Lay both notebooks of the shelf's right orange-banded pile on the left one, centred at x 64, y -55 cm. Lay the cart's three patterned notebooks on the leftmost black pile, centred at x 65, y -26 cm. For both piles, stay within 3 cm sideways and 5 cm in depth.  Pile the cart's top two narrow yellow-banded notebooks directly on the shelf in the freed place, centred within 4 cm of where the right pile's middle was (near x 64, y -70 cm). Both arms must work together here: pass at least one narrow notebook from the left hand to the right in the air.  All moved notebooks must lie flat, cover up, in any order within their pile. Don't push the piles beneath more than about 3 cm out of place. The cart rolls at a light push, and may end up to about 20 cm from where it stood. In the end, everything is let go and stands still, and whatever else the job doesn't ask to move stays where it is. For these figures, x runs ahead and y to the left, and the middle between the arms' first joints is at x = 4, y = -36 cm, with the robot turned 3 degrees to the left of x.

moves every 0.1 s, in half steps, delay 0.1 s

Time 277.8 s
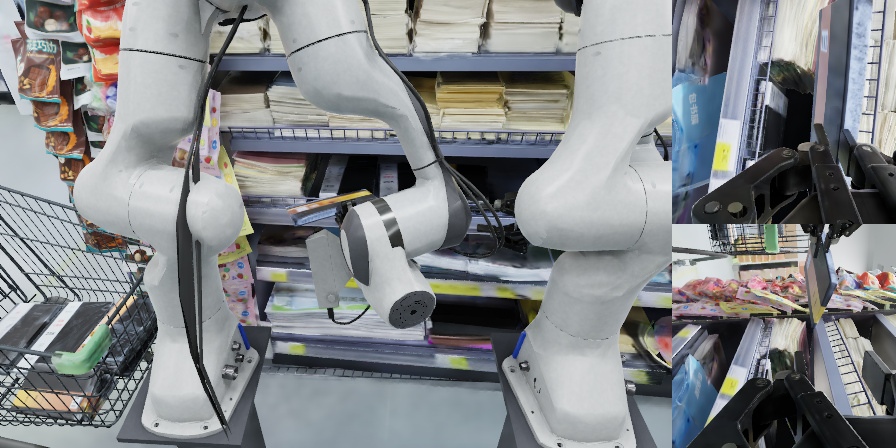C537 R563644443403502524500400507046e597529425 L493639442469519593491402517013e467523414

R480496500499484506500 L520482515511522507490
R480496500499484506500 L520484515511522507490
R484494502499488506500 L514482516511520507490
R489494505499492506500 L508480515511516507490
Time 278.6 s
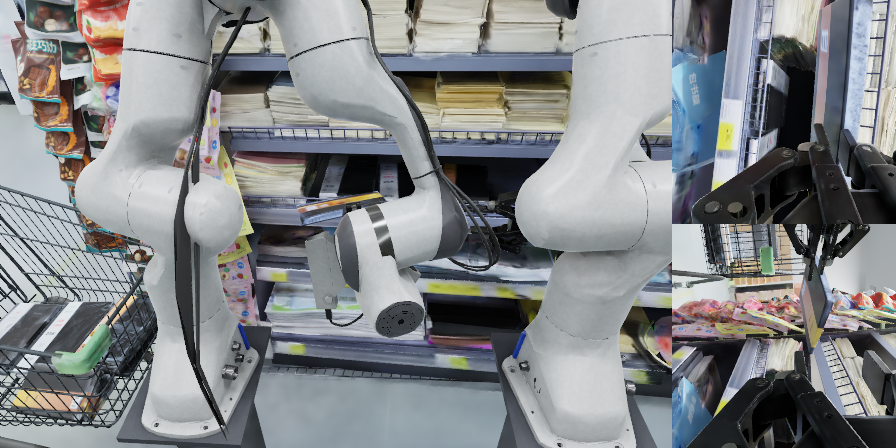C537 R559644441401499515502400508046e595531427 L497640442479518596493402517013e468524414

R497498508 L501480512509506505490
R499498506 L501486508505506505490
L499490506
L500492504
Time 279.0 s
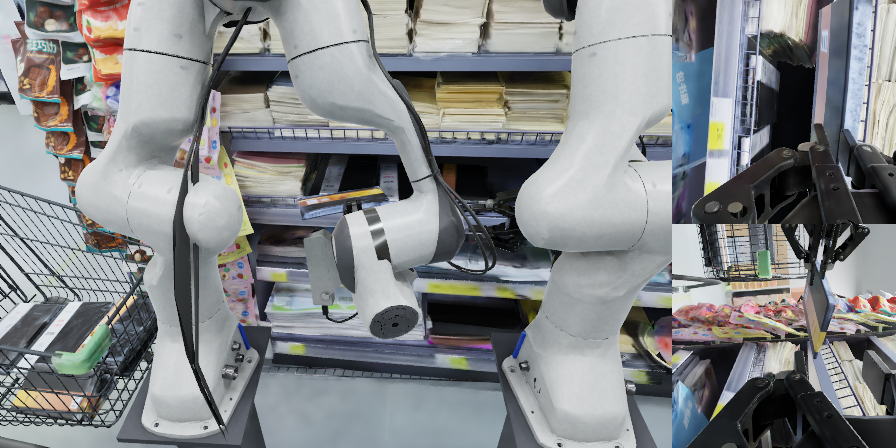C537 R559644442401498513503400508046e595531428 L498638443481514597496401514013e468524414

L500492504
L502494502
L502496502
hold
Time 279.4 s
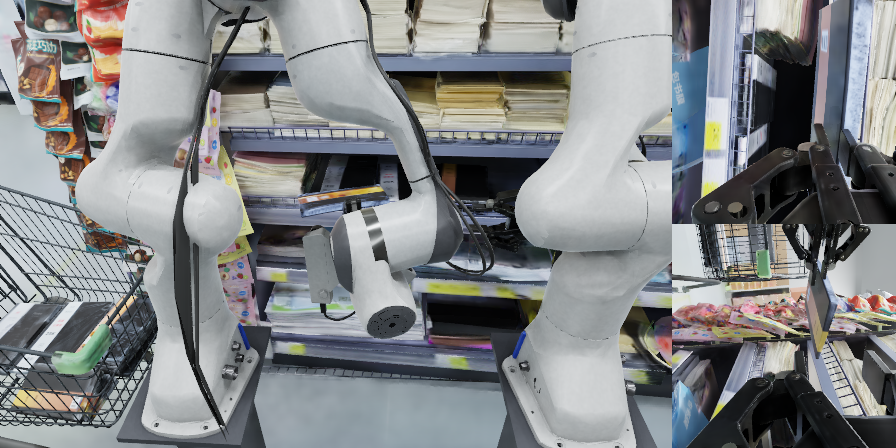C537 R559644442401498513504400508046e595532429 L498637444482513598497401512013e468524413

hold
L500504498
L500504496
L500506496
L500504498
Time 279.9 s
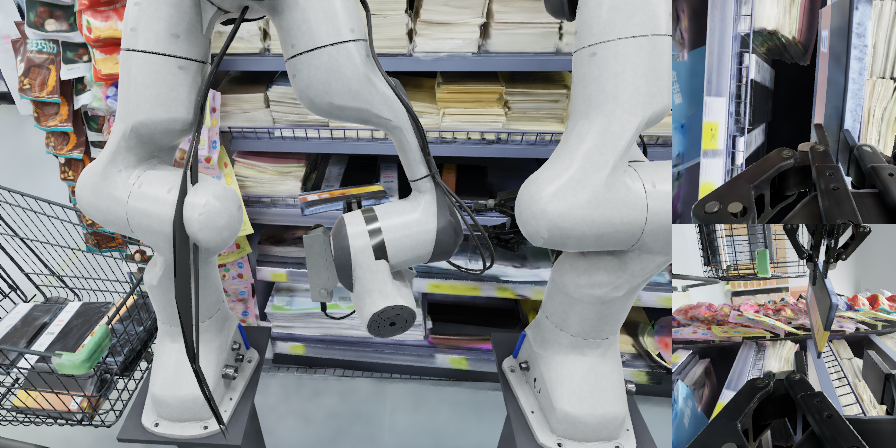C537 R559644442401497514504400508046e595532429 L498637444482512598497401512013e468523413

hold
hold
L524506499500514500490
L548510500502530500490
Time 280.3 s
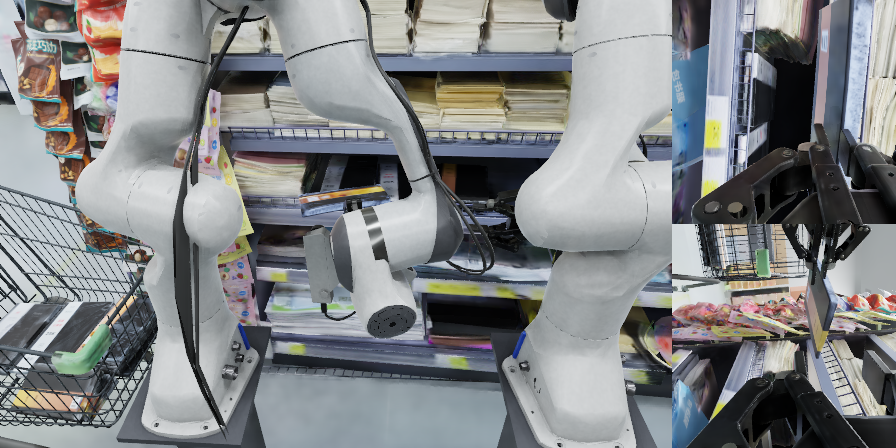C537 R559644442401497514504400508046e595532429 L498637444483513598497401513013e468523413

L569514498504544500490
L575518497506552501490
L573520497506550501490
L563522495504544500490
